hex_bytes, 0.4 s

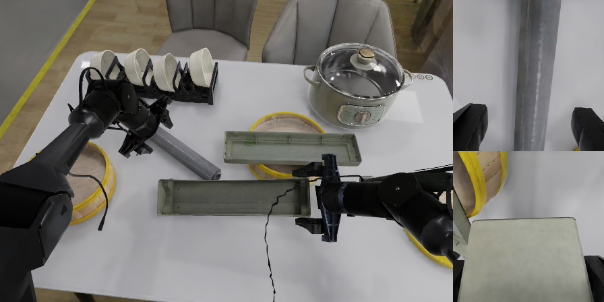R 152 598 317, -50 75 42, -2 48 -88, 80. L -168 618 493, 17 93 32, 58 -35 73, 60. Camera 734, 0 81 59, 100 0 0

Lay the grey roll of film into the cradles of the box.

7D785F8686DF7638DF90380080080080080080055A
